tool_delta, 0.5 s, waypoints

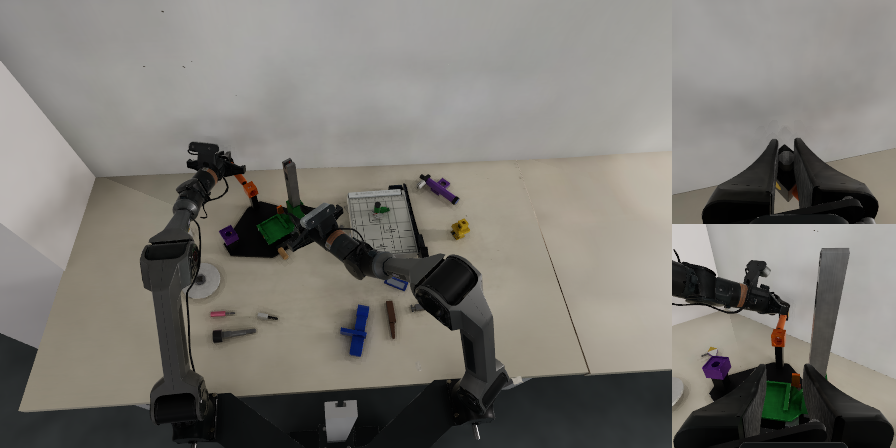R -94 838 550, -68 21 71, 73 3 69, 30. L -325 898 794, 14 39 91, 99 -1 -15, 12. Camera 992, 0 85 53, 100 0 0

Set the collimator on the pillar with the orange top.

R500500500500500500499 L493509506498499500488
